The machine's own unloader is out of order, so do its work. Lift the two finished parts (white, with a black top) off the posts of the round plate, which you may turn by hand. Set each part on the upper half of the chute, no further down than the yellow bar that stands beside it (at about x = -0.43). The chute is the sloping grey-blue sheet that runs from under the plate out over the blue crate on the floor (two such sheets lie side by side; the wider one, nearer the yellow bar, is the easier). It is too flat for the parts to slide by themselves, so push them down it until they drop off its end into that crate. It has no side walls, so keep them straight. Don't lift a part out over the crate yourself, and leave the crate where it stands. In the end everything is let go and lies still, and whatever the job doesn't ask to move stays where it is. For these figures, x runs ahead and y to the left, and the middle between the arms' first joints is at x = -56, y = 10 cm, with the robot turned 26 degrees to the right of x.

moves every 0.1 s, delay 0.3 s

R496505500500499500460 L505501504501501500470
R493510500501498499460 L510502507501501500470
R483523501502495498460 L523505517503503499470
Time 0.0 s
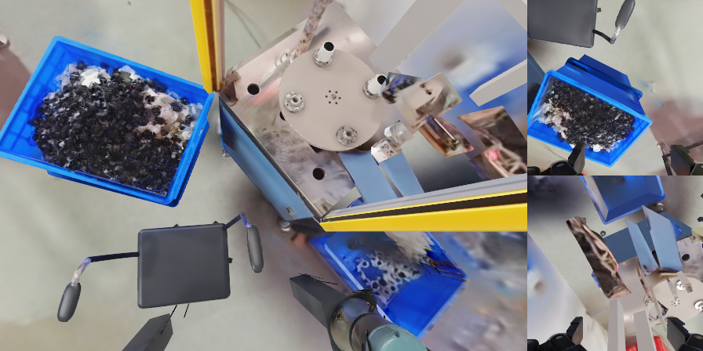C575 R666565273488588546404500473088 L391607234487589544403498475088

R475533501503493497490 L534508526504505499490
R466546502504491496460 L551512538506508499484
R459555502504489496462 L565516548507510499500
R455561502504488496476 L577519557508511498500
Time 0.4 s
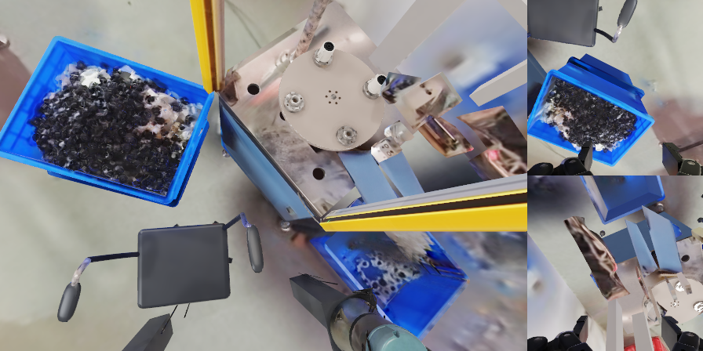C575 R664568273487588546404501471064 L395607237488588545403499477059

R453564502505487495478 L585520563509512498500
R452566502505486495483 L590521566510513498500
R451567502505486495494 L593522567511514498500
R451567502505486495500 L595522568511514498500
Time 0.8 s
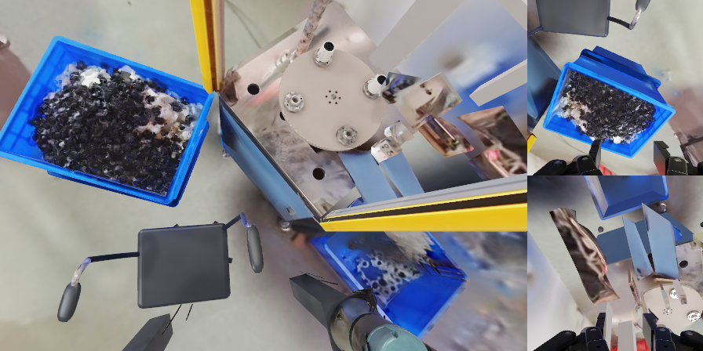C575 R654582273486587548407505463031 L410611249493586551401501485058

R451568502505486495500 L595523568511514498500
R451568502505487495500 L596523568510514498500
R451568502505487495500 L595523568510514498500
R453568503505488496500 L595523568510514498500
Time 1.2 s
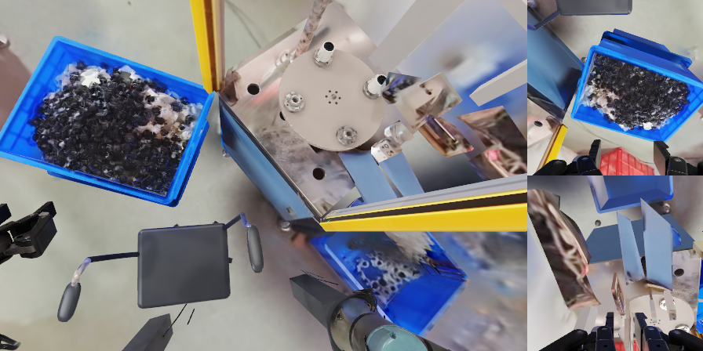C575 R642598274483585549413511452025 L432616266501581559400504497058

R455567505505488496500 L595522568511514497500
R459567507504490496500 L595522569511514497500
R462566509503491497500 L595522569511514497500
R466566511503493497500 L596522569511514498500
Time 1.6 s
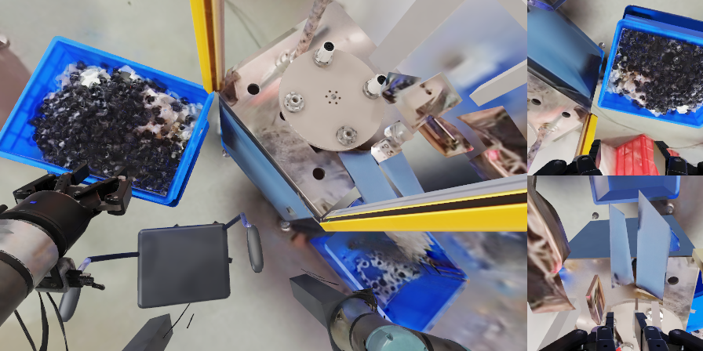C575 R630614275481584551419516444025 L455622282510576565401505509058

R470565512502494498500 L596522569511514498500
R474564514502496499500 L596522569511514498500
R477563516 L596523568511514498500
R480561517 L595523568511514498500
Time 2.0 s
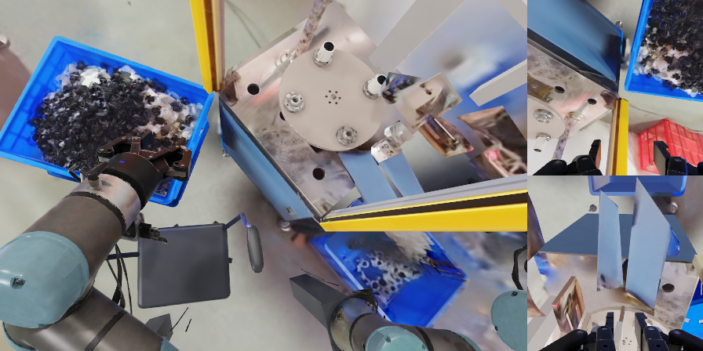C575 R621631277480583552424520439025 L478627299519569570402506521058

R483558517 L595523568511514498500
R486549515 L595523568510514497500
R489540512 L595523569510514497500
R492529509 L595523569510514497500
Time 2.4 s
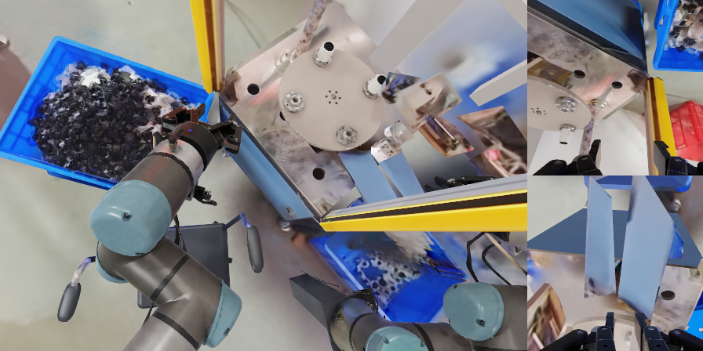C575 R616646281479583552425520437025 L501632316528562573406505533058

R494521506 L595523569511514498500
R496513504 L593524569511513498500
R498508502 L592525568510513498500
R499504501 L585528568509511498500
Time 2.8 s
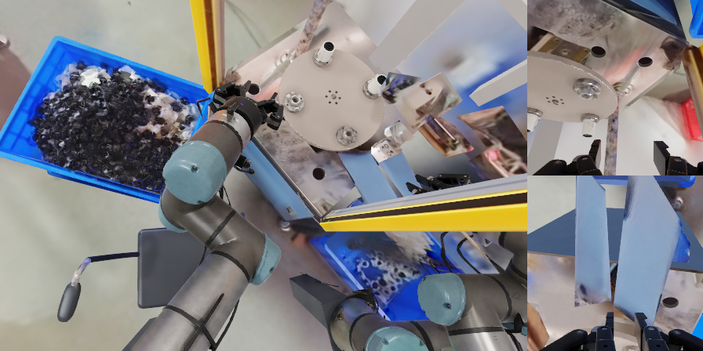C575 R614655284479583552425521437025 L523638333538555574410504544058

R500502501 L579531567507509499500
L565532562505507499500
L553532556503504500500
L539528545
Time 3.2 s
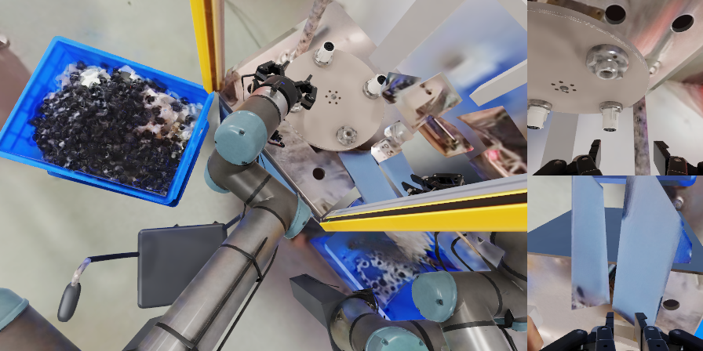C575 R613657284479583552425521437025 L545644350547549574415501553058

L528523535
L518517525
L512512518
L507508511
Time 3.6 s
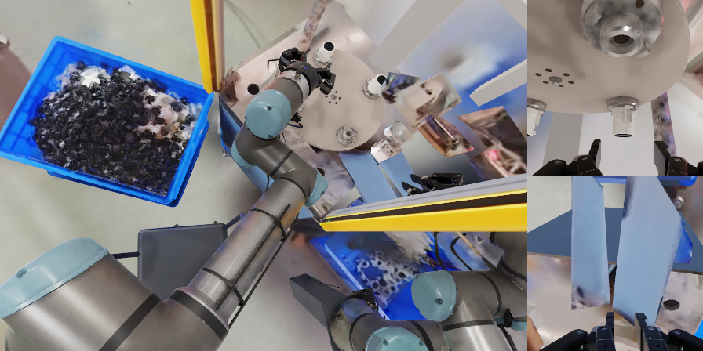C575 R613657284479583552425521437025 L557651363549547574417500556058

L504505507
L502503504
L501502502
hold
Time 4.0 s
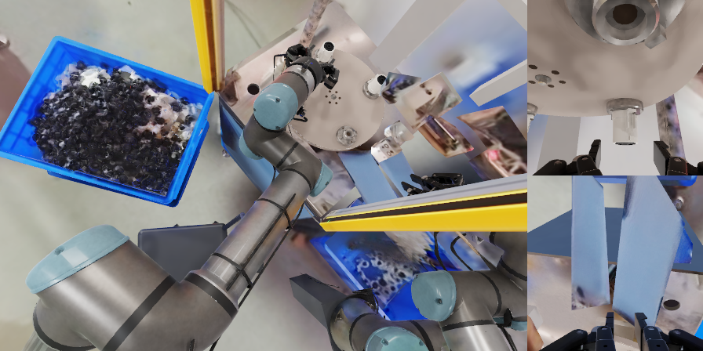C575 R613657285479583552425521437025 L560653367549547574417500556058

hold
hold
hold
hold
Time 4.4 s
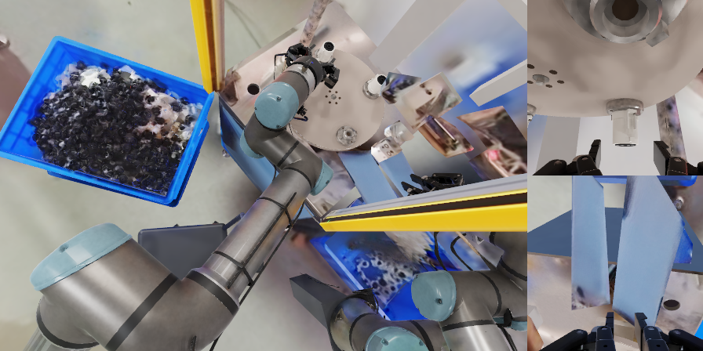C575 R613657284479583552425521437025 L560654367549547574417500556058

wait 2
L502502503
L504504507
L508509514
L512513520
L514515523
L516516524
L514514522
L512512519
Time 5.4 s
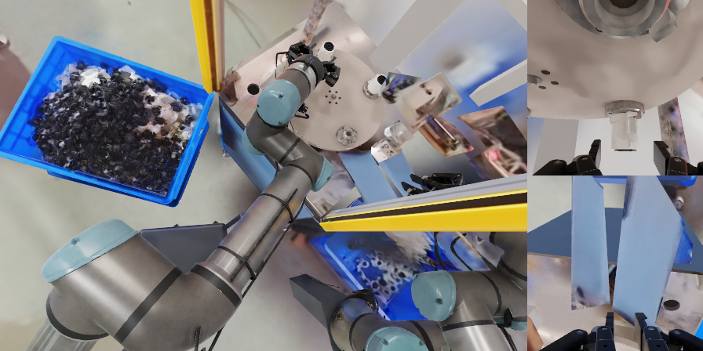C575 R613657284479583552425521437025 L562656371549547574417500556058

L509509514
L507507511
L505504507
L503503504
